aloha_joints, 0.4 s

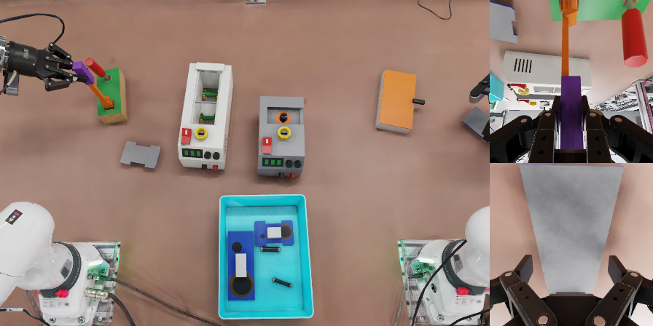R joints -39 21 15 -132 -38 136 -33, 404 -757 35, -28 -25 -93, 67 -74 0, 87. L joints 61 3 -44 -132 -53 113 -50, 502 479 240, 12 -76 -65, 99 14 2, 24. Camera -38 27 1054, 32 1 -95, -1 -100 -1
[1.059, 0.047, -0.768, -2.308, -0.932, 1.972, -0.866, 0.27, -0.678, 0.361, 0.269, -2.309, -0.657, 2.382, -0.581, 0.99]

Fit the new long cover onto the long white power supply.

[1.053, 0.079, -0.768, -2.317, -0.927, 2.004, -0.853, 0.00, -0.678, 0.361, 0.269, -2.309, -0.657, 2.382, -0.582, 1.00]
